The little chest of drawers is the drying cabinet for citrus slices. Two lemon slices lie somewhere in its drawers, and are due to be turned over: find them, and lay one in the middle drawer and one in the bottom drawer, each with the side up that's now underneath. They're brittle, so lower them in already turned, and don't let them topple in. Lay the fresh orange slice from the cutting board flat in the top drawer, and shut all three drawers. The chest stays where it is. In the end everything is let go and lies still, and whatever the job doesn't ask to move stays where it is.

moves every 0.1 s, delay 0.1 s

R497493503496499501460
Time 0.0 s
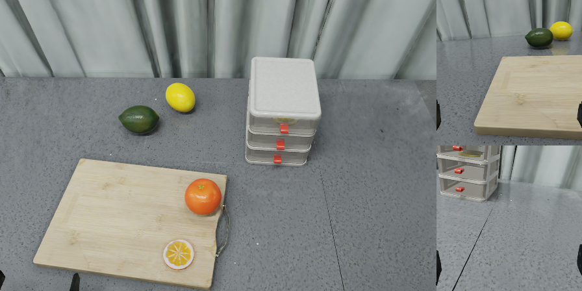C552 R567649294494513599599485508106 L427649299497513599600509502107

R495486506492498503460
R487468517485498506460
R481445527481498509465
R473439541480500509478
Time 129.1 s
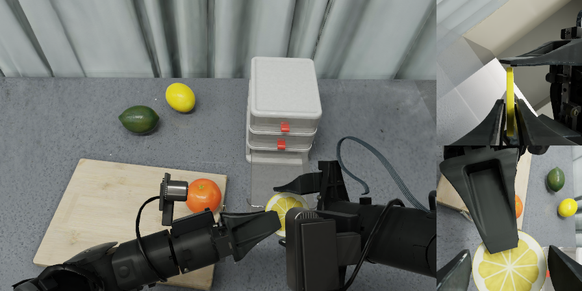C552 R519612307446567551494437577057 L516612305595492530511420441008

L500500500500500501511
hold
hold
hold
L492502498
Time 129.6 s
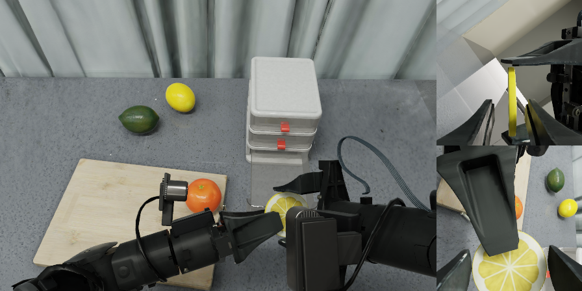C552 R519611307445567550495437578057 L516611305595492530511420441023

L483503495
L467500499506495502500
L455495503511491502500
R501504503499505501500 L453486513520484504500
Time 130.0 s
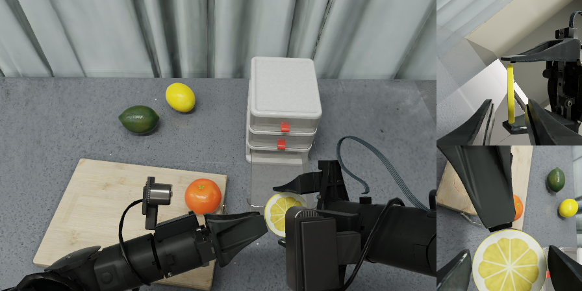C552 R519612307445567550495437578057 L509611304594492532514422439023

R502507506498509503500 L456480521525479506500
R503516515494521508500 L458479525528476509500
R505522522492531512500 L456481529526473511500
R506526527490538514500 L453483528524471512500
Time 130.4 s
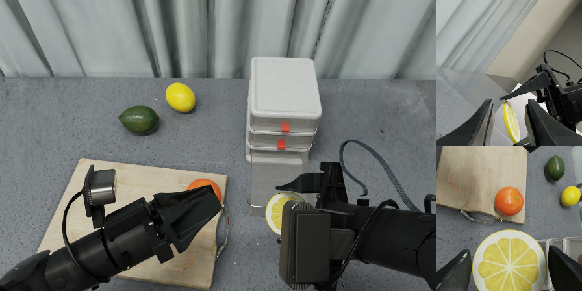C552 R520615309450568554508441581057 L495602309587484547532444423023

R507528530490541515500 L451483526523470513500
R508529531490542516500 L450484522522469514500
R508528531491543516500 L450485520521469515500
R509527530492543515500 L449487517519469516500
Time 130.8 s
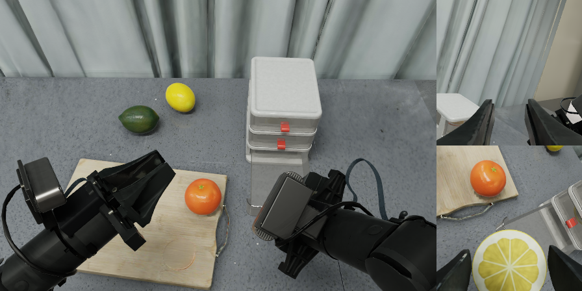C552 R522626317468570563553458573057 L479593315571476566561475425023

R509526530492542514500 L449488515518469517500
R510525534492541514500 L449490511516468518500
R511524538493540513500 L450490508514468519500
R513521546494537511500 L451492504512468519500
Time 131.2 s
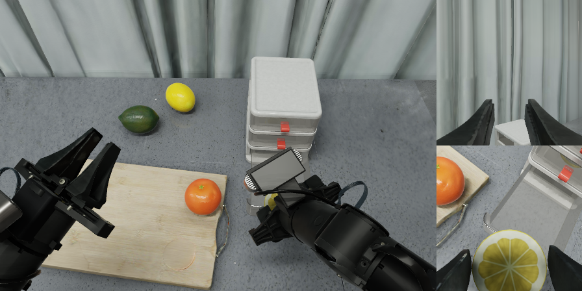C552 R523638326488576564588479542057 L463585316551467579585506447023

R516519551494535509500 L452494502510469519500
R516514548495529506500 L459497502508472517500
R515510542497524504500 L465500503505476514500
R513503528499517503500 L475505506501483510500
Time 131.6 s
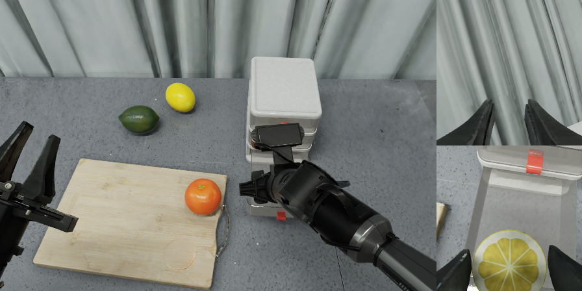C552 R525649342502582557600493506057 L448579313532459586593530480023

R512497518500511501500 L481508509498488507500
R511490508502506499500 L489510511496493504500
R510486502503502498500 L494512513495496502500
R510484499503501497500 L497513514494498501500
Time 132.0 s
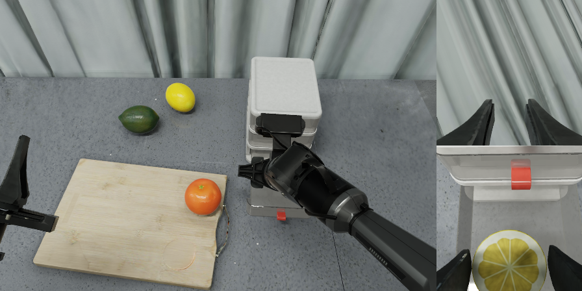C552 R526653348506584553600498493057 L443576311524456586592538493023

R510483499504500497500 L497513514494498501500
R510483499504500497500 L497513514494499500500
R510484499504500496500 L497512514494499500500
R509485499504500497500 L498511513495499500500
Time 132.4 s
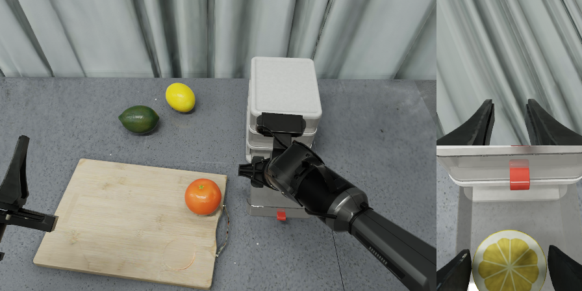C552 R526653348506584553600498493057 L443577311524456587592538494023

R507488499503500498500 L498509511496499500500
R503493499 L499506507
R502498499 L500503503
hold
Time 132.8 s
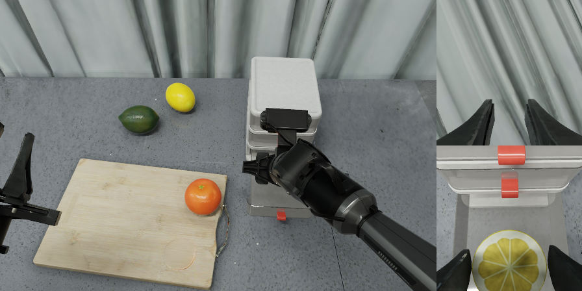C552 R528649348507583556600496493057 L442579314523460589592539494023

hold
hold
R500507501498500500500
R499512503496500500500
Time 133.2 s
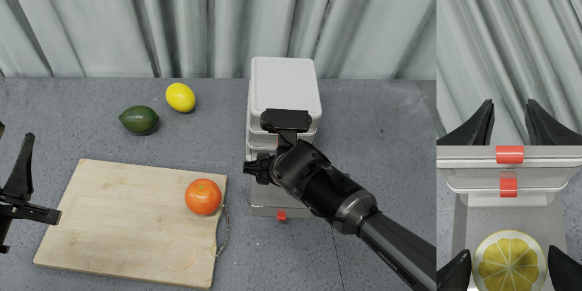C552 R528649348508583556600496493057 L442580314523460589592538494023

R499523505493500500500
R498534507491500500500
R497536506492500500500
R496534506495499501500
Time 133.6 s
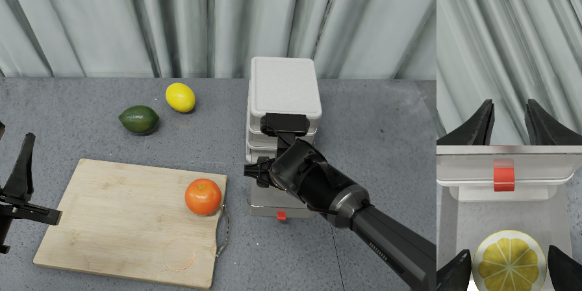C552 R529657349510587549599493492057 L442580314523460589592538494023

R495525505497499502500
R496520503
R496514501
R496510500
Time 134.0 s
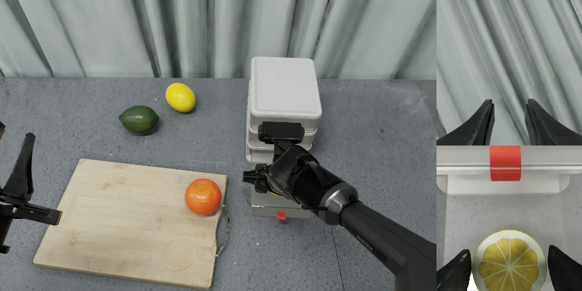C552 R529663350509588548600494493057 L442580314523460589592538493023

R496507500
R497506501
R497505500
R497505500
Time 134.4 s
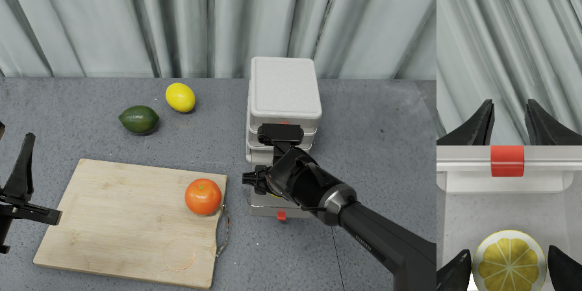C552 R529664350509588547600494493057 L442580314523460589592538493023

R498504500
R498503500
hold
hold
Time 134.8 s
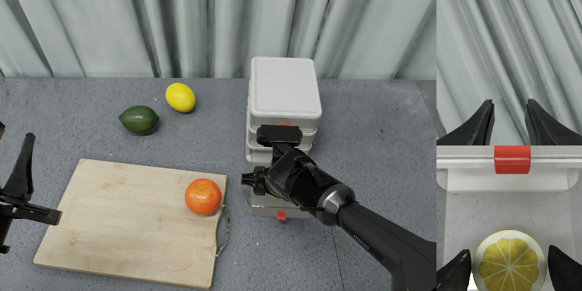C552 R528665350508588547600495493057 L442580314523460589592538493023

hold
hold
R500499500501500500514
R500499500501500500505
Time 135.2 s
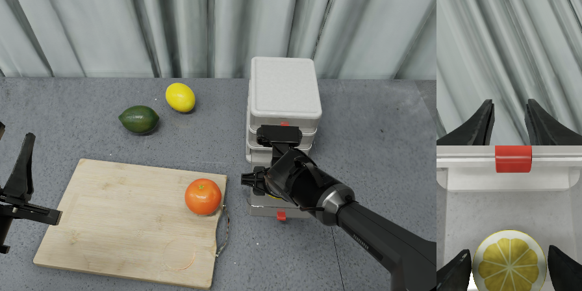C552 R528665350508588547600495493059 L442580314523460589592538493023

hold
hold
hold
hold
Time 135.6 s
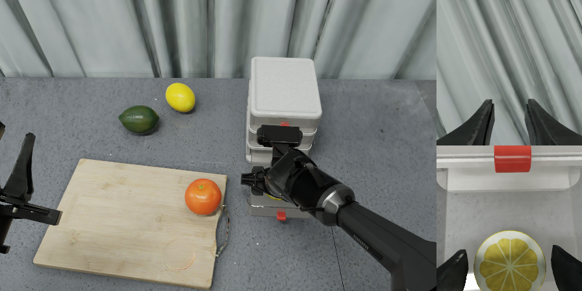C552 R528665350508588547600495492062 L442580314523460589592538493023

hold
R500494499
R500489499
R501472496503500500500
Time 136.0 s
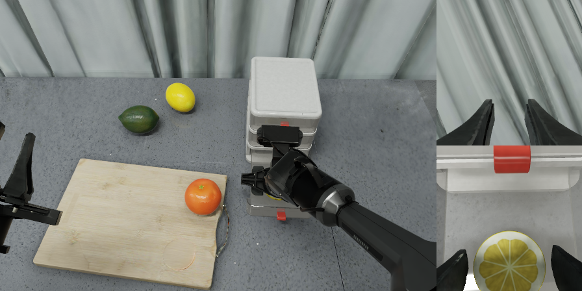C552 R528665350508588547600495492062 L442580314523460589592538493023

R500454494506500500500
R498452474514499501495
R497458456520499501495
R496479441523500503492
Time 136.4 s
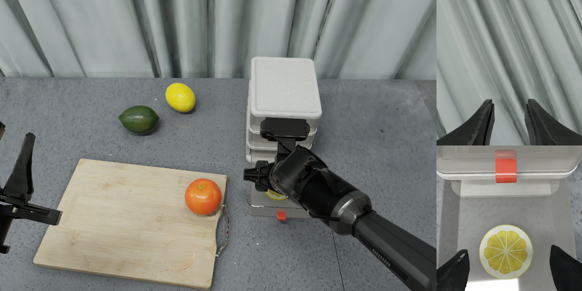C552 R529653345508583555600496493059 L442580314523460589592538493023

R494495437523500505492
R495522459516500504492
R497542483509500502492
R500541509504500499492
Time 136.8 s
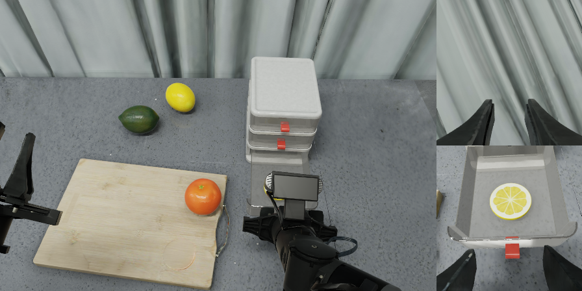C552 R526653327504569572600503493048 L442580314523460589592538493023

R501533523502500497492
R504519538501501496495
R508510547501502495500
R509503555501503495500
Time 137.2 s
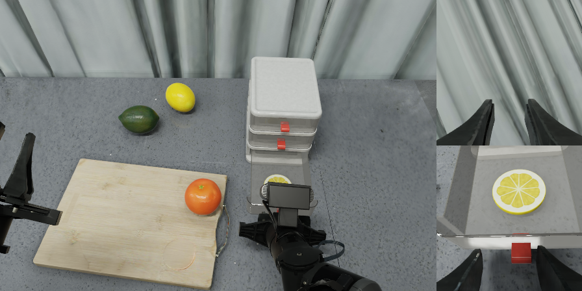C552 R525663333500568573600506495039 L442580314523460589592538493023

R509500559501502495500
R509499561501502495500
R509499560500502495500
R509499546500502496500
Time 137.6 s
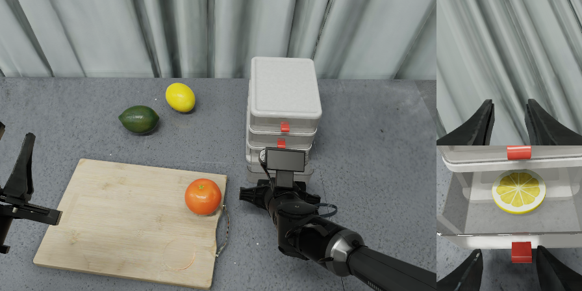C552 R526663351501568574600504495039 L442580314523460589592538493023

R508499532500502497500
R507499521500502498500
R505498516
R505498512
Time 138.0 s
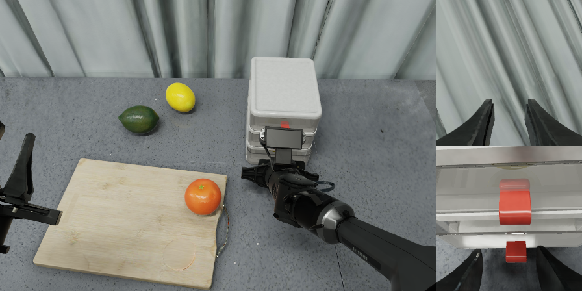C552 R528664361503568573600502494039 L442580314523460589592538493023

R504497509
R504497507
R504497505
R504497504
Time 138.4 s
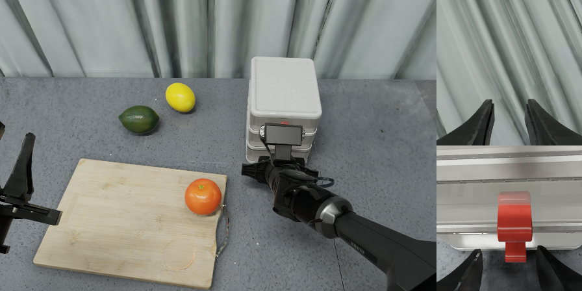C552 R528664363503568573600502495039 L442580314523460589592538493023

R504497504
R504497504
R504497503
R504497502
R503498501
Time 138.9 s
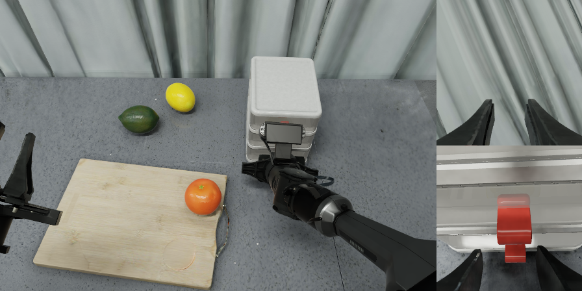C552 R528664364503568573600502494039 L442580314523460589592538493023

R502499501
hold
R501500493
R500501486
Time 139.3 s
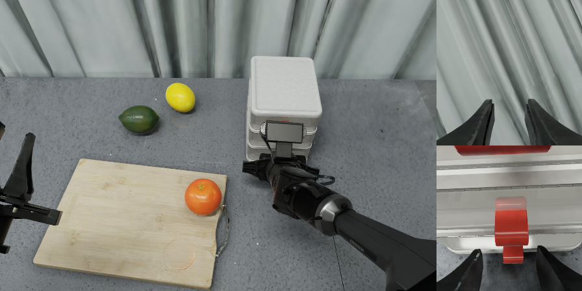C552 R529664364504568573600501493039 L442580314523460589592538493023

R499495469500500500540
R497487456500500500540
R496470455501500500527
R497458461500500500508
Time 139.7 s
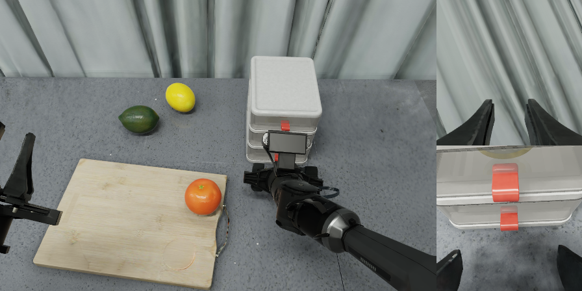C552 R528661355504568573600502493075 L442580314523460589592538493023

R499459469
R500465473
R499477481
R497485487
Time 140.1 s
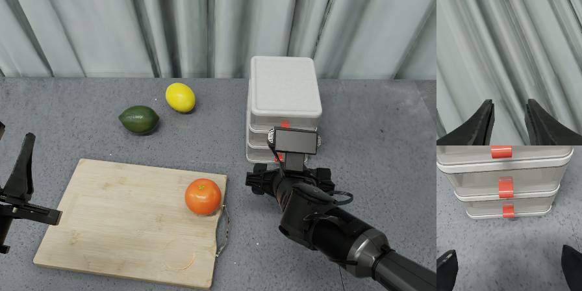C552 R529647345506568573600502491079 L442580314523460589592538493023

R496494493
R495499496
R494502498
R494502499501497499500
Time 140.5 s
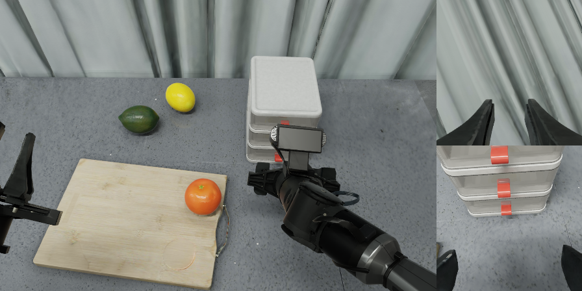C552 R529644343506568573600501490079 L442580314523460589592538493023

R495502500
R497502500
R498502501
R498502501
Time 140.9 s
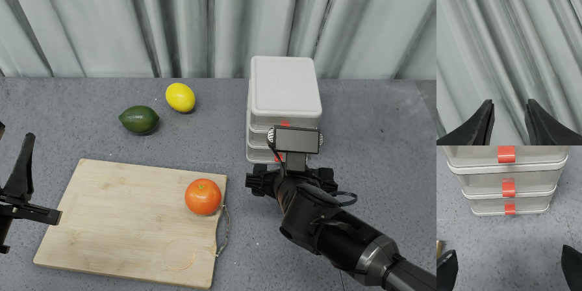C552 R528644343505568573600501492079 L442580314523460589592538493023

R499502500
hold
hold
hold
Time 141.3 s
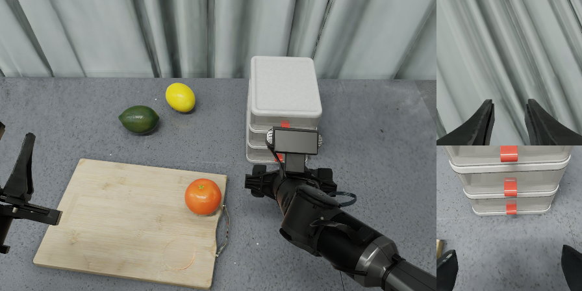C552 R528644343505567574600501493079 L442580314523460589592538493023

hold
hold
hold
hold
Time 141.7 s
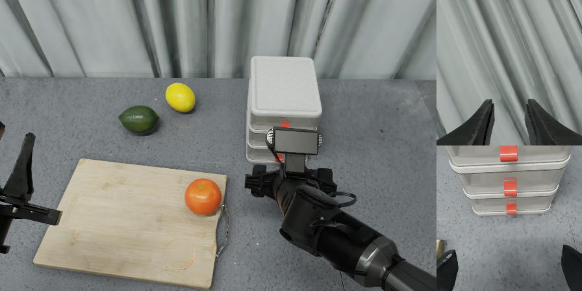C552 R528644343505567574600501493079 L442580314523460589592538493023

hold
hold
hold
hold
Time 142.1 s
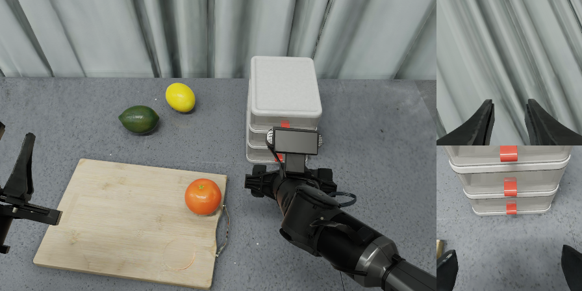C552 R528644343505567574600501493079 L442580314523460589592538493023

hold
hold
hold
hold
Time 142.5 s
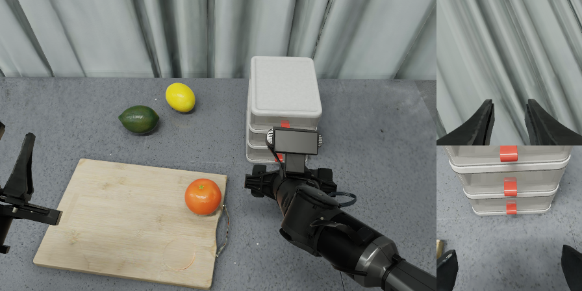C552 R528644343505567574600501493079 L442580314523460589592538493023

done
